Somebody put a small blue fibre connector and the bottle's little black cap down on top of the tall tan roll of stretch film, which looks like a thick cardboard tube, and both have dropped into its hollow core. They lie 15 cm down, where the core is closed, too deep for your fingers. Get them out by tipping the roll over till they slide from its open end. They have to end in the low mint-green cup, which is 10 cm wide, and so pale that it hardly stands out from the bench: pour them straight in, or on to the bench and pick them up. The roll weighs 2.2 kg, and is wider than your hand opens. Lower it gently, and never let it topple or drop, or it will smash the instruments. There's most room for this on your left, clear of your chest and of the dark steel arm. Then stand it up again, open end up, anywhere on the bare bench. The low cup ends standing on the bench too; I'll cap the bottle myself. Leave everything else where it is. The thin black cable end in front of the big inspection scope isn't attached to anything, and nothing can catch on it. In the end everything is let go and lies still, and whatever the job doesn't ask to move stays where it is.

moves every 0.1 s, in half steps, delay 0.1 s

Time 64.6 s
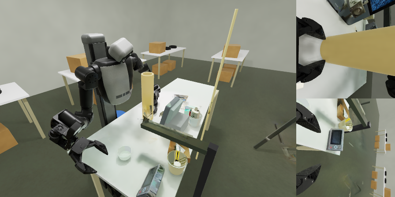C529 R451648347580556479474500403092e391644436 L503700520468544416407500536065e486607602

L500494509498500501508
L501498513
L502500512
L503498510501500502519
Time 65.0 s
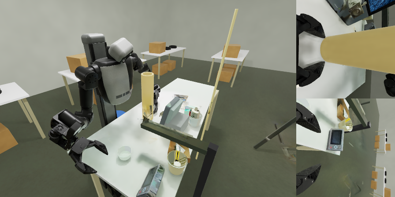C529 R451648347580556479474500403092e391644436 L503699521468543416407500536073e485607603

L502496508500500500519
L502496508500500500515
L500496509500500500507
L501496511
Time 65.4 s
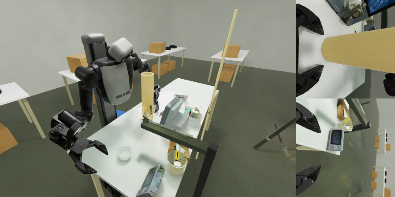C529 R451648347580556479474500403092e391644436 L504698522468543416407500536092e486606603

L501496511
L502496508
L502496508
L502496508
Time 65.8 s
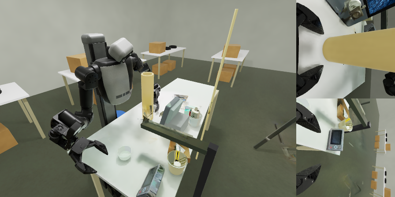C529 R451648347580556479474500403092e391644436 L505697524468543416407501536093e486605603

L500496509
L500496509
L500496509
L501498506
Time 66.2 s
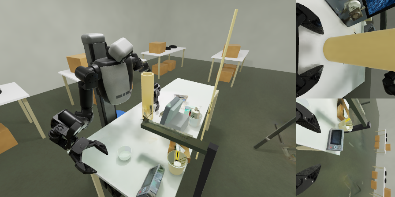C529 R451648347580556479474500403092e391644436 L505697525468543416407501536093e486604604

hold
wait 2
R499498498e497500499
R496494493498498501500e492498493
R490488487495496503500e482494485
